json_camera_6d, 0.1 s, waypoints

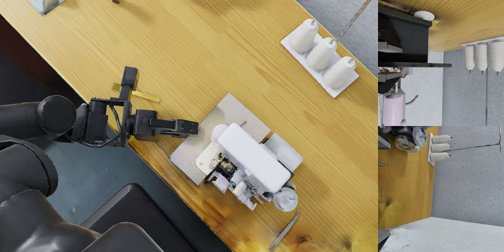R 228 313 836, 60 -67 43, 78 61 -15, 107. L 5 9 976, 100 9 -1, 1 -21 -98, 31. Camera 1053, 0 -22 -98
{"right": {"position": [0.228, 0.313, 0.836], "rotation": [0.162, -0.431, -0.888, 0.781, 0.606, -0.151], "gripper": 0.107}, "left": {"position": [0.005, 0.009, 0.976], "rotation": [0.087, -0.973, 0.214, 0.006, -0.214, -0.977], "gripper": 0.031}}

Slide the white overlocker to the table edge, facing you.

{"right": {"position": [0.228, 0.313, 0.836], "rotation": [0.162, -0.431, -0.888, 0.781, 0.606, -0.151], "gripper": 0.107}, "left": {"position": [0.010, 0.008, 0.974], "rotation": [0.088, -0.973, 0.212, 0.004, -0.213, -0.977], "gripper": 0.000}}
